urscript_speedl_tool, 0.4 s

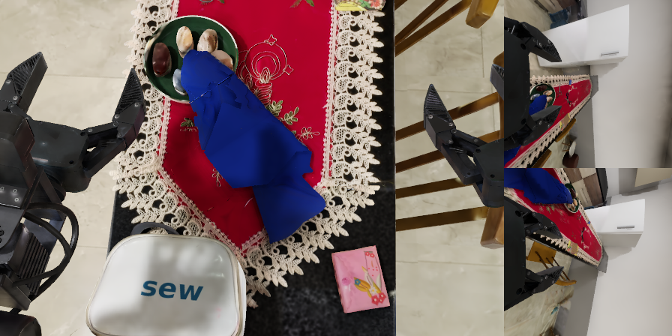R 239 667 313, -20 37 91, 96 -12 27, 71. L -195 627 330, 19 23 95, 98 1 -19, 103. Camera 846, -2 95 30, 100 2 0

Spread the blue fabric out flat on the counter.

speedl(in_tool([-0.028, -0.085, 0.016, 0.39, -0.23, -0.50]), a=5) # right
rq_move(82) # right
speedl(in_tool([0.000, 0.000, 0.000, 0.00, 0.00, 0.00]), a=5) # left
rq_move(0) # left
